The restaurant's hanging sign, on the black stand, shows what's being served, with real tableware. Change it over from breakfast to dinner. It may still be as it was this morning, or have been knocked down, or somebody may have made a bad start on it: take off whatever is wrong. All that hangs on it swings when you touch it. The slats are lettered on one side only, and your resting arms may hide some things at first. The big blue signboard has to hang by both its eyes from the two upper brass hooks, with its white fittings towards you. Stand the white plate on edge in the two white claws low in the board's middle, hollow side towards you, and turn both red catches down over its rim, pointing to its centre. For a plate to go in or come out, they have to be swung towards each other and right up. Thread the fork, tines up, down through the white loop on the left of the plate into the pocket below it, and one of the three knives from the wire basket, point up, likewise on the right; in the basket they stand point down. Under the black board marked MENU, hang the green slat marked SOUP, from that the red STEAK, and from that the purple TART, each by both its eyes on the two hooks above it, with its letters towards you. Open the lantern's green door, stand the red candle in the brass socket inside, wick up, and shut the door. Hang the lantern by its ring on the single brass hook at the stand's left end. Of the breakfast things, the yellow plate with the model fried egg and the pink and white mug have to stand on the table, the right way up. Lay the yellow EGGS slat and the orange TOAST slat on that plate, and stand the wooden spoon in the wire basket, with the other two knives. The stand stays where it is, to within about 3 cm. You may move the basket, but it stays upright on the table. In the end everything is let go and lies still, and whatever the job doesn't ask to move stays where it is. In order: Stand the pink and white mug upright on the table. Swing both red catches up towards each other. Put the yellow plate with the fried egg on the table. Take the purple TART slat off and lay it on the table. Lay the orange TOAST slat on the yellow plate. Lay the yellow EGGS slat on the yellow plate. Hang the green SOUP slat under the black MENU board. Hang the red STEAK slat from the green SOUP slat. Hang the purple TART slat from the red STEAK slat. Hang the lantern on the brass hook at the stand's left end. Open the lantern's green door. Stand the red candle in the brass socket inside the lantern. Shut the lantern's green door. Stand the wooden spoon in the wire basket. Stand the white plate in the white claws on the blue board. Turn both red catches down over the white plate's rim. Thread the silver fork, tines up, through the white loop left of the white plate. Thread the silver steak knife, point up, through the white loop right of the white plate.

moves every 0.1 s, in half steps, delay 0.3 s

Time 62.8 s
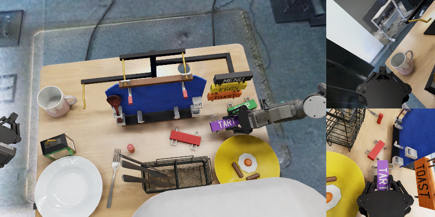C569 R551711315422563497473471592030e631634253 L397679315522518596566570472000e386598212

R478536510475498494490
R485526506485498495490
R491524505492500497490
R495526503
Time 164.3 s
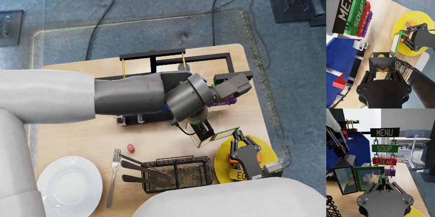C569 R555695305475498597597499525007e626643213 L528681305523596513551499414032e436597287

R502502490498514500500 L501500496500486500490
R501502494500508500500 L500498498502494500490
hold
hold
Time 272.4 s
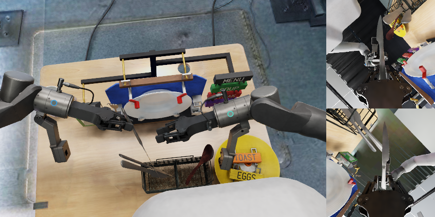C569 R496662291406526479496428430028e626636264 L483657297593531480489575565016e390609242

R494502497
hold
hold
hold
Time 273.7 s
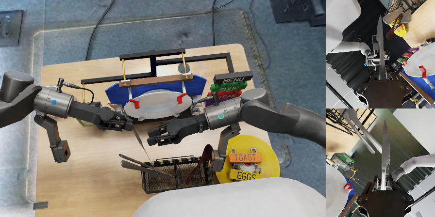C569 R491663290406524477499428430028e622639266 L483657297593531480489575565016e390609242

R486502498
R488502498499498504500
R488500498
R488500498
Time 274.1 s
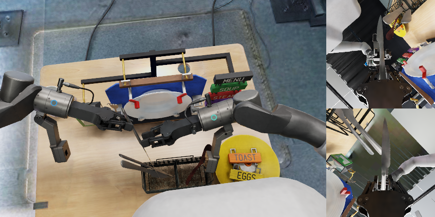C569 R487664289406522476501427431028e620642267 L483657297593531480489575565016e390609242

R489500496497500504500
R489502496
R492502497
R498500500500498502472
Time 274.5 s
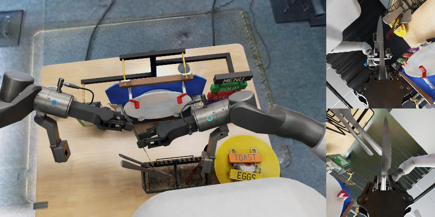C569 R485664289405520475503427432028e618643268 L483657297593531480489575565016e390609242

R500502500500500500472
R500500500500500500484
R500500500500500500488
R500500500500500500488
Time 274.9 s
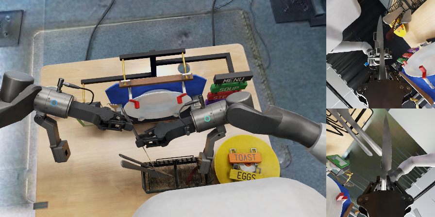C569 R483664288405519474504427432013e617644268 L483657297593531480489575565016e390609242

R500500500500500500488
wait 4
L500500498500502500514
L500500498500502500510
L500500500500500500508
hold
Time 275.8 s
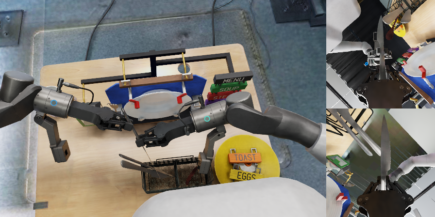C569 R483664288405519474504427432013e617644268 L483657297593531480489575565017e390609242

hold
L498502502
L498502502
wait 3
L483496505
L466490508
L457490513
L455490513
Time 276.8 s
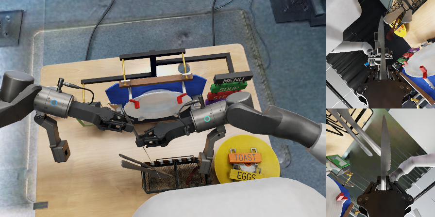C569 R483665289405519474504427432013e617644268 L482656296593530479490575565025e390608242

L460490509
L466492510
R508498503491504503490 L481496507
R515494509483508507490 L491502503
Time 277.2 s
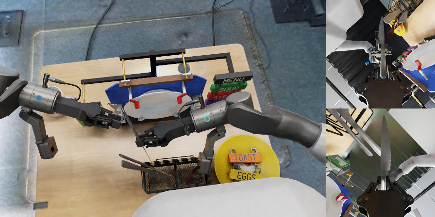C569 R483665289405519474504427432013e617644268 L474654298593530479490575565025e389607241

R524496514476512510490 L496504499
R528496515472514509490
R530496517468516511490
R530494517467516513490
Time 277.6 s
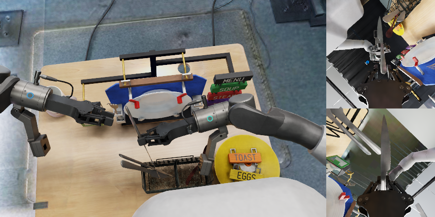C569 R486663290403512477504420440013e619644265 L471652299593531480490575565025e389607240

R531496518468516511490
R531494518468518511490 Le501490504
R532494516467518513490 Le501488504
R530494513467516513490
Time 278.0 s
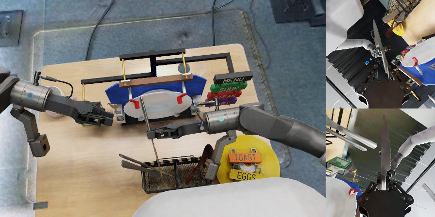C569 R491662293401501485506410457013e622644260 L471653299593531480489575565025e389606240

R530494515469516513490
R530492515469516515490
R532494514469516515490
R532494514469516513490
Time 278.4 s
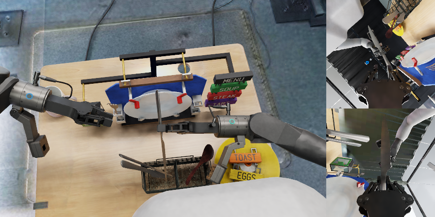C569 R497660297401490499510403479013e626642254 L471653299593531480489575565025e389605241

R530494515469516513490
R528494515469516515490
R530496515469516515490
R530496515469516513490
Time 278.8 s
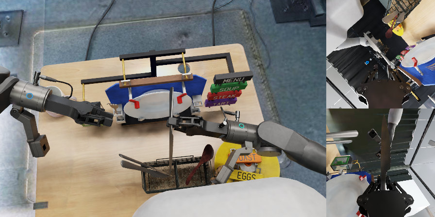C569 R503659301403481515519402500013e629640249 L471653299593531480489575565025e389605241

R528496515469516513490
R528496515469516515490
R526500517469516515490e504498474
R525502519471516515490e504500476 Le501488504
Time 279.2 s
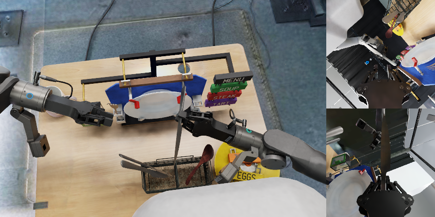C569 R509658305408477531530407519013e631638245 L471653299593531480489575565025e389605241

R523504520469516515490 Le501488504
R521506522469516517490
R517508521471516517490
R516510523471516517490
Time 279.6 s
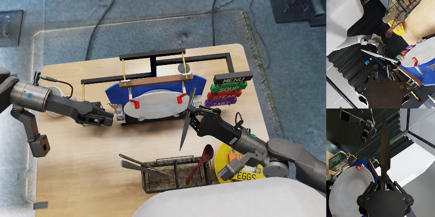C569 R515658310417476550545419537013e633637241 L471653299593531480489575565025e389604241

R514510525471514517490
R514510525471516517490
R514510525471516517490
R514510525471514517490
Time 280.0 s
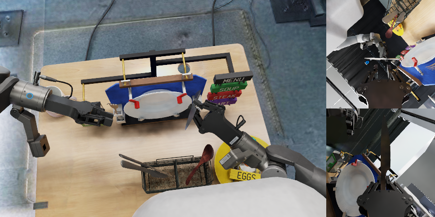C569 R519660314425479562557433546013e632638239 L471653299593531480489575565025e389604241

R514512527471514517490
R512512524470514519490
R512512524472516520490
R512512524473516518490
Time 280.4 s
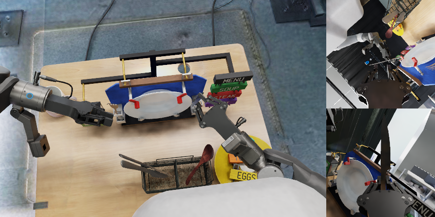C569 R522663320435486575570452552013e631640238 L471653299593531480489575565025e389604241

R512512524472516520490
R512512524472514520490e487520483
R512512522475514518490e487520483 Le501488504
R511510520477514516490 Le501488504
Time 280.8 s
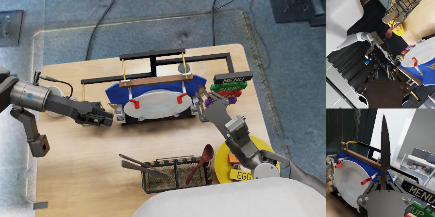C569 R525667326445495584581473552013e629643237 L471653299593531480489575565025e389603241

R504504511488508510490
R503504507493504507490
R505510507490506508490
R505508507493504505490
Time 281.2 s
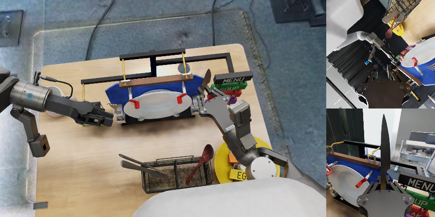C569 R527670330454504588588492547013e627647235 L471653299593531480489575565025e389602242

R503510505
R504512503498502500490
R502512500
R500512500
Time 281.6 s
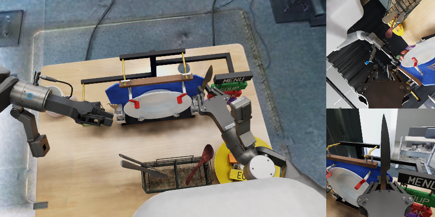C569 R527671331456507589589498545013e626648234 L471653299593531480489575565025e389602242

R500512500
R500506500
hold
hold
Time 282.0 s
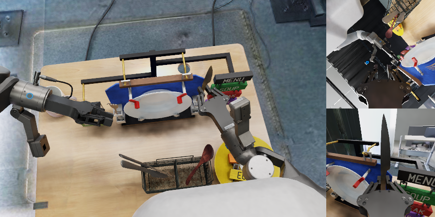C569 R528673332456507590590498544013e625648234 L471653299593531480489575565025e389602242

hold
R500506500496500501490
R500512502492500499490
R500508502
R500502502
R502506502
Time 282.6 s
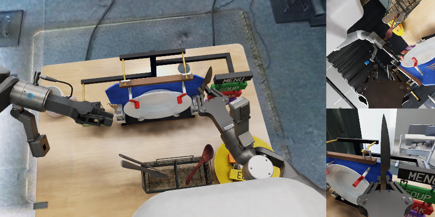C569 R528676332456511589590499544013e625649234 L471653299593531480489575565025e389602242

R502510502
R500512502
R500512500
R500512500
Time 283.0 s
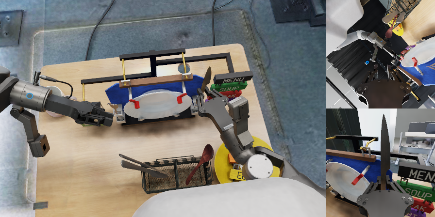C569 R528677332456511589590499544013e625649234 L471653299593531480489575565025e389602242

R500508500
R500508500
R500510500
R500514500
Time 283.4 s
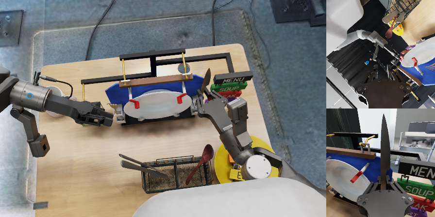C569 R528679332456511589590499544013e624650234 L471653299593531480489575565025e389602242

R500508500
R500508500
R500510500
R500514500
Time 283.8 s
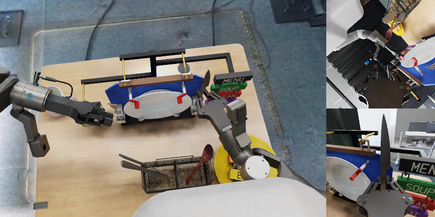C569 R528681332456511589590499544013e623650234 L471653299593531480489575565025e389602242

R500508500
R500508500
R500510502
R502512500
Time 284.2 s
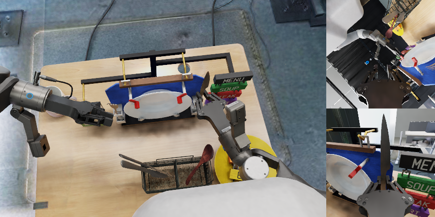C569 R528683332456511589590499544013e623651234 L471653299593531480489575565025e389602242

R502506500
R500508500
R500512500
R500514500
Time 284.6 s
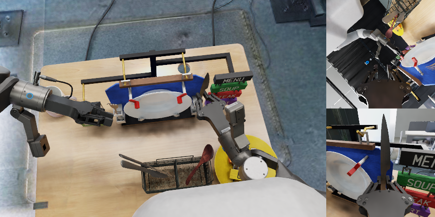C569 R528684332457511589590500544013e622652234 L471653299593531480489575565025e389602242

R500508500
R500508500
R500510502
R500512502
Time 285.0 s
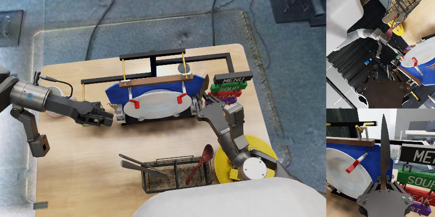C569 R528687332457511589590499544013e622652233 L471653299593531480489575565025e389602242

R500506500
R500508500
R500510500
R500512500
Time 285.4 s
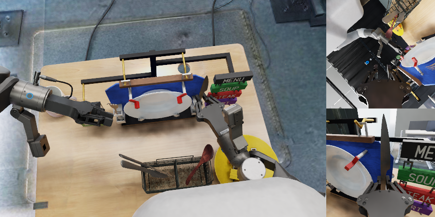C569 R528689332456511589590499544013e621653233 L471653299593531480489575565025e389602242

R500508500
R500508500
R500510502
R500512502
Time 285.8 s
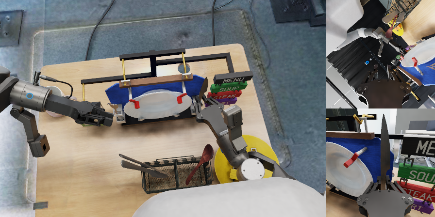C569 R528691332457511589590500544013e620654233 L471653299593531480489575565025e389602242

R500506500
R500506500
R500510500
R502514500
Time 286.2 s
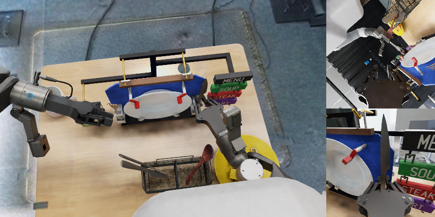C569 R528692332456511589590499544013e620654233 L471653299593531480489575565025e389602242

R502508500
R500508502e493506491
R498508502e492506490
R504512501
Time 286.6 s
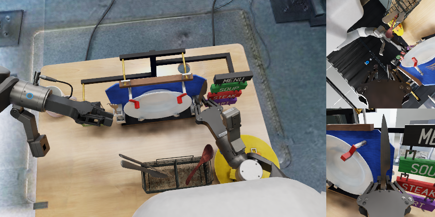C569 R528694332456511589590500544013e619655233 L471653299593531480489575565025e389602242

R504508501
R502504500
hold
hold
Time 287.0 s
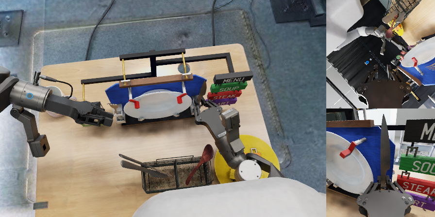C569 R528696332456511589590500544013e618656232 L471653299593531480489575565025e389602242

R502500500498500500514
R502500500498500500509
R500498500500500500506
hold
hold
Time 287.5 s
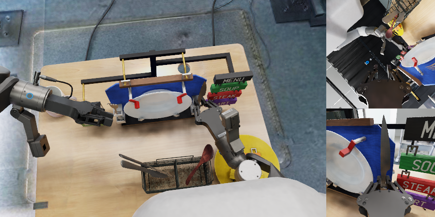C569 R528696332456511589590500544018e618656232 L471653299593531480489575565025e389602242

hold
hold
hold
hold
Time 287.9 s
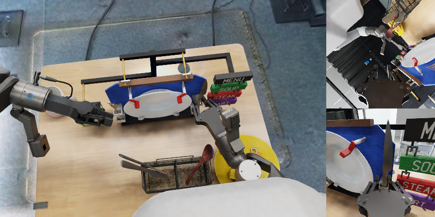C569 R528696332456511589590500544021e618655232 L471653299593531480489575565025e389602242

hold
R509498483 L491502503494494497540
R518496467 L483504505489486492540
R529496458 L473512505482478489533
R536494455498502500500 L466516506480474488514
R553490473498506500540 L464518506480476488505
R564488491500508502540 L466516506482478489500
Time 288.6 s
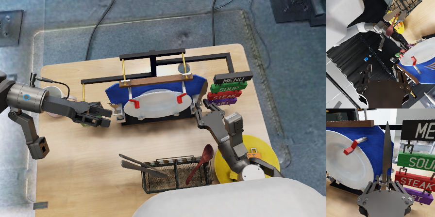C569 R531696327456511589590500544021e622652230 L468653300596524486488580559067e389603239

R557490500500508500539 L473514503485482491500
R556492506500508500520e518472487 L475512504485484491500
R564488515500510502509e520470489 L475512504486482489500
R572488518500510500500 L473514503486482489500
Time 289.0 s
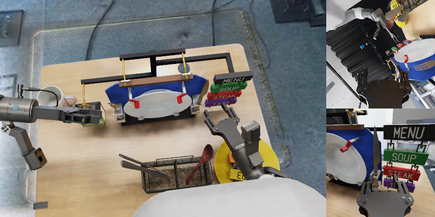C569 R541694323460511591592500540058e627646227 L463655302599516498487587548071e387605235

R568486518500510500500 L471514503485482491500
R570486518500510500500 L471512503484480489500
R568484520500510500500 L471514503484480489500
R568484520500510498500 L471516503485482491500
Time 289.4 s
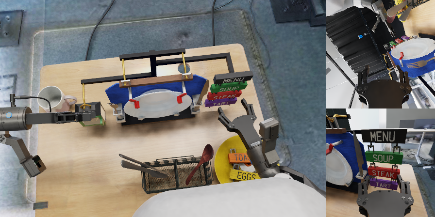C569 R556692326467512594594501533072e632638227 L457657304599508511488592537071e387606232

R568482520500512498500 L469514503486482489500
R567484522500512500500e514468500 L469514503484482489500
R565482521500512500500e512470502 L471514503484482489500
R569482522500512498500 L471514503486482489500
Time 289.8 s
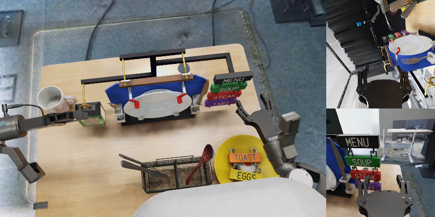C569 R570688330475512596597501525072e636630229 L451658305597502524492596526071e386607228

R567482524500512498500 L469516503486482489500
R567482526502512498500 L467516502484482489500
R569482524502514498500 L467516502484482489500
R563484521500512498500 L469514503486482489500
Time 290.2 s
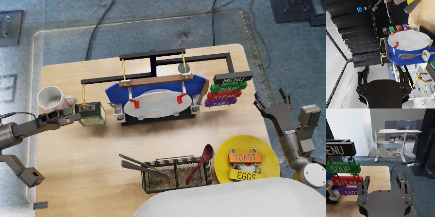C569 R582685334482512598598501518072e639624230 L446660307594497535497599516071e386607226

R559484520500512498500 L465516504484480487500
R563482523500512498500 L457520505480476484500
R552484519500510498500 L453524504479474482500e500508478
R538486515500508498500 L453524502479474482500e500506478
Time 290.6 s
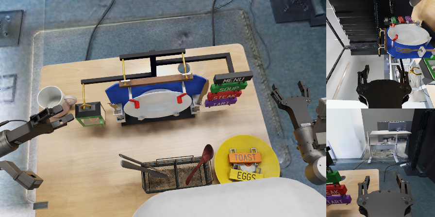C569 R596681339492511599600500508072e641617234 L439662309586493550506600505071e386608223

R521494506 L451522504479474482500
R510498504 L453520504479474480500
R504500501 L453522502481474481500
L453524500481476481500
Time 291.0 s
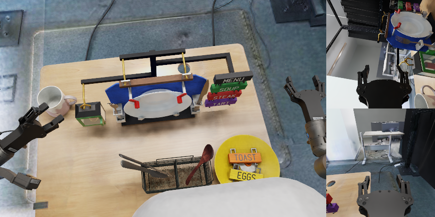C569 R604679342497511599600500503072e641613236 L430665310575491565517598494071e386609220

L451524502481476481500
L451524504481474481500
L451526502483474479500
L451524500484476477500
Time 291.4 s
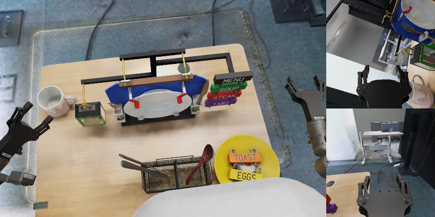C569 R604679342498511599600500502072e642612236 L419669312560490580534593486071e386608218

L455524500485478479500
L464520500489482484500
L472518497490486488500
L480514499492488490500
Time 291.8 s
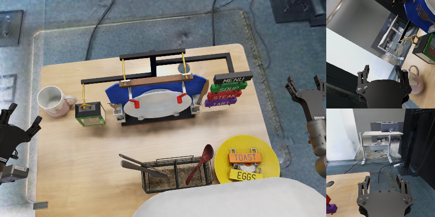C569 R605679342498511599600500502072e642612236 L406674314539492592553583484071e386609218

L482510499493490491500
L486508498495492491500
L488508498497494493500
L492508497497496495500
